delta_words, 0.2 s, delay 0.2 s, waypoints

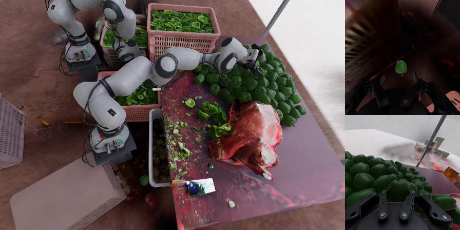R 636 717 727, 84 53 -7, 7 -23 -97, 55. L -225 1158 1157, 5 96 29, 86 10 -50, 89. Camera 1302, 8 88 47, 100 -9 0

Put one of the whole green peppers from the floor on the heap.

R left 1 down 14 away 1 tipaway 0 close 40 L tipnear 1
